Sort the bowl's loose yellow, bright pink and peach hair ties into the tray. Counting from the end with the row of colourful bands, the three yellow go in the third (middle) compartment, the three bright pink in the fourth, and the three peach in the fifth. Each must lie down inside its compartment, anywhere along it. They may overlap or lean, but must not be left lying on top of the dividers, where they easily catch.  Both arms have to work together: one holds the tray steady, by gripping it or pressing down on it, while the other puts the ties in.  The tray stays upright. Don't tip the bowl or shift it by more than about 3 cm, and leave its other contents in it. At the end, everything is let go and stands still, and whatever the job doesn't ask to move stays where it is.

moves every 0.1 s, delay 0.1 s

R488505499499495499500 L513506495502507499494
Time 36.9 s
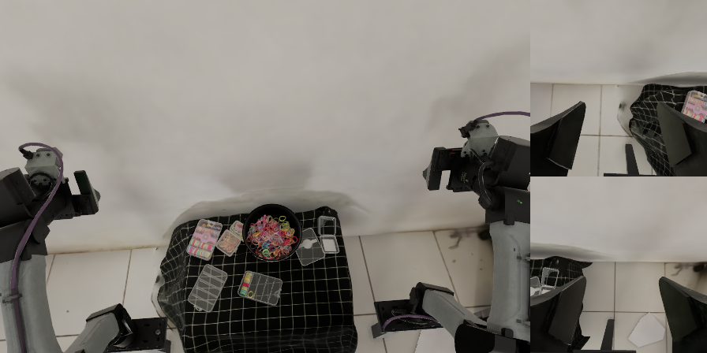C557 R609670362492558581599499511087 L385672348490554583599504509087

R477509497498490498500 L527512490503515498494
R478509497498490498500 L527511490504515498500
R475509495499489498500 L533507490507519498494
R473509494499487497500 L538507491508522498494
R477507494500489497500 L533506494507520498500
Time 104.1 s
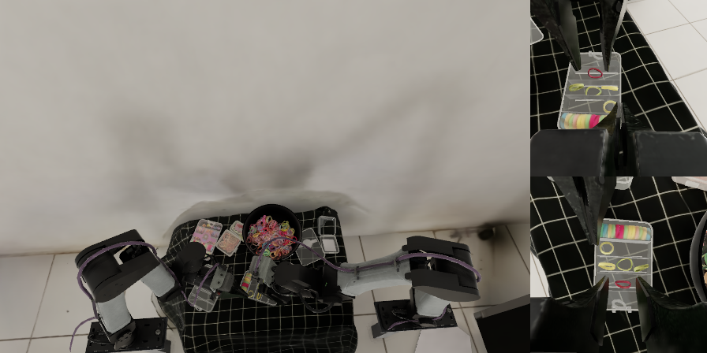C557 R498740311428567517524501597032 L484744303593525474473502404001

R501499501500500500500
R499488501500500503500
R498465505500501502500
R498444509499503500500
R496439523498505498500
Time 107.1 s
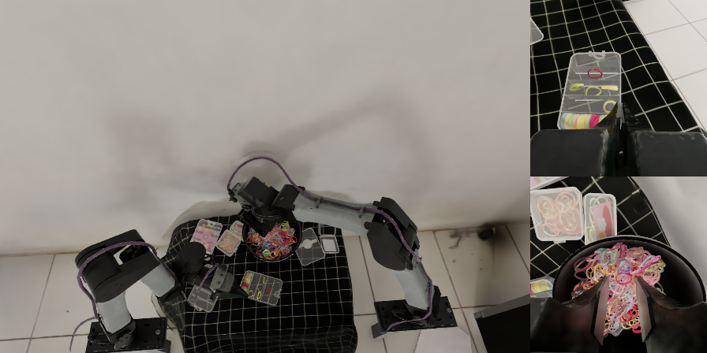C557 R494732355463590522554502584032 L484744303593525474473502404001

R506504500497499496500
R506502500497499497500
R506502501497499497500
R506502501497499497500
R505502501497499497500
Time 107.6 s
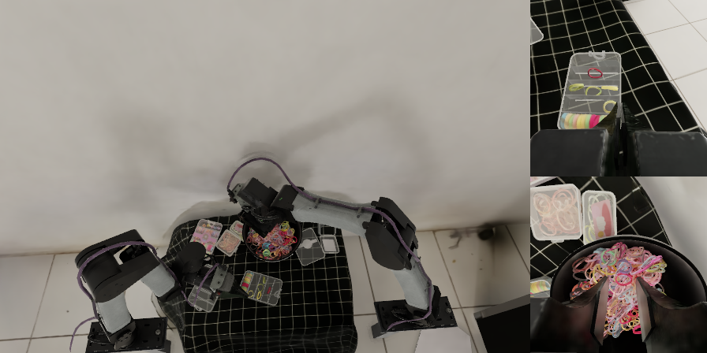C557 R494733355464591521554502584032 L484744303593525474473502404001

R505501501498499498500
R504501500
R502500499
hold
hold
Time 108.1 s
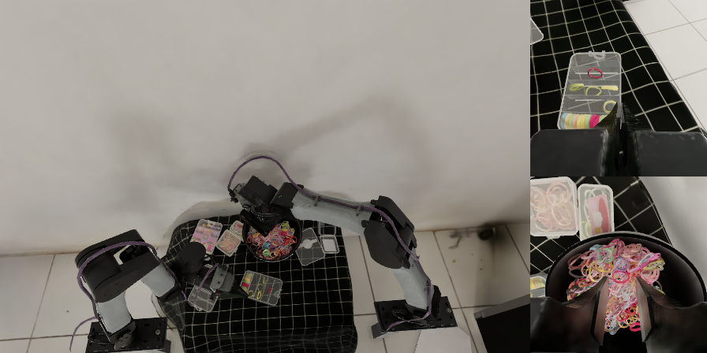C557 R495733355466592519553502585032 L484744303593525474473502404001

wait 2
R500503500500500500500
R500506499500500499500
R500508499499500498500
R501511498
R501513498
R501510498499500498500
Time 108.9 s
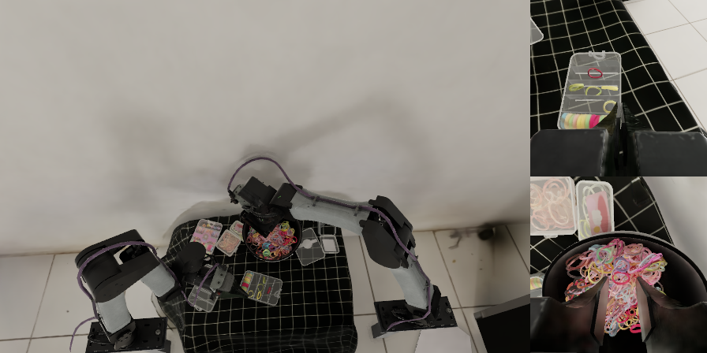C557 R495735355467593518553502585032 L484744303593525474473502404001

R500508498
R500508498
R500506498
R500503498
R500503499
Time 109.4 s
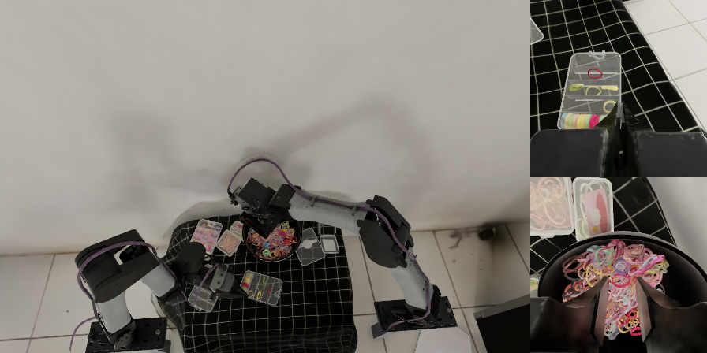C557 R496736355468593518553502585032 L484744303593525474473502404001

R500503499
R499503498
R499503499
R500503499
R501503500
R500503500
R500502500
R501503500
R500502500
R501503500
R501504500
R501504500500500499478
R501504500500500499478
R501504499500500499486
R501504499499500500490
R501504499499500500490
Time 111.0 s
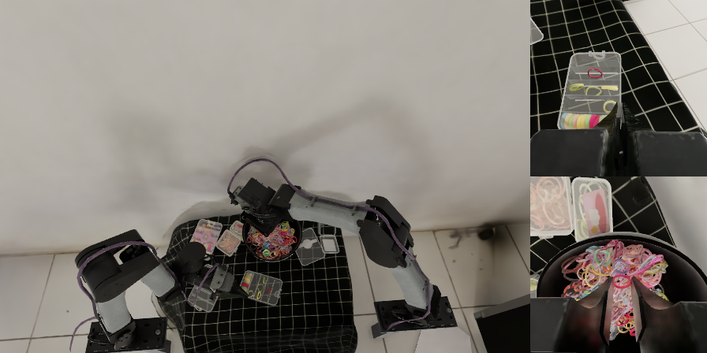C557 R496736355468593518553502585021 L484744303593525474473502404001

R501504499499500499490
R498488500501500503490
R497473501503500506490
R497457490505496511490
R496441477506492516490
R495432464508489520490
R487435472508490520490
R482435470510488523490
R483446470510487524490
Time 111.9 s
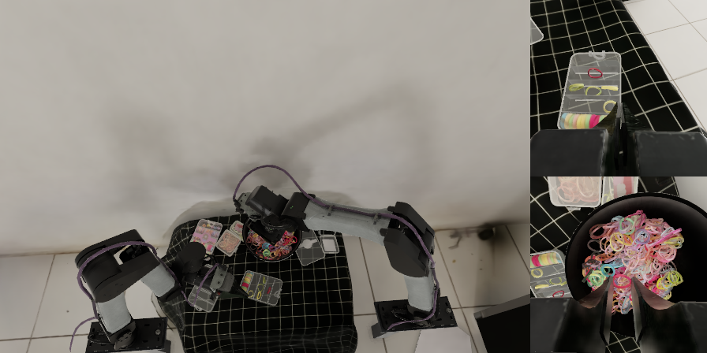C557 R497727345457589518546504589021 L484744303593525474473502404001

R488455464510486525490
R485455459511484528490
R480453459512484531490
R478452474510488527490
R477453475510488528490
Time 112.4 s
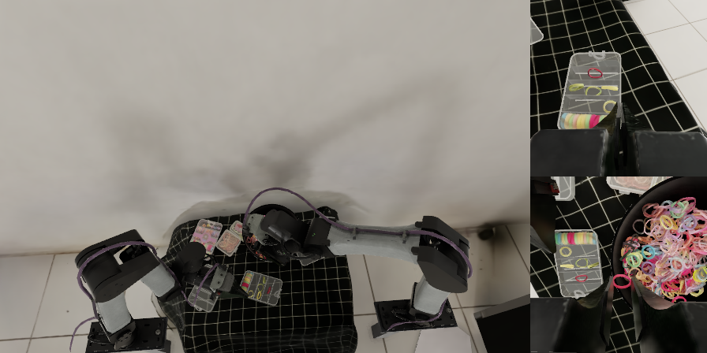C557 R500727329443581514531506595021 L484744303593525474473502404001

R477454474510488530490
R483463463510488528490
R481464457509488527490
R478459471508492524490
R478466478507496521490
